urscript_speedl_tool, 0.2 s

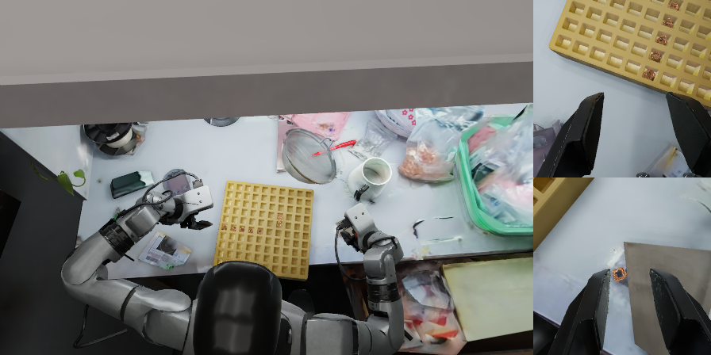R 223 973 255, -32 82 48, 84 2 54, 30. L -134 921 280, 57 81 14, 25 -1 -97, 49. Camera 1015, 1 92 38, 100 -1 0

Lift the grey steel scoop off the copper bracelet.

speedl(in_tool([-0.001, -0.005, 0.002, 0.03, 0.01, -0.01]), a=5) # right
rq_move(160) # right
speedl(in_tool([0.000, 0.000, 0.000, 0.00, 0.00, 0.00]), a=5) # left
rq_move(98) # left
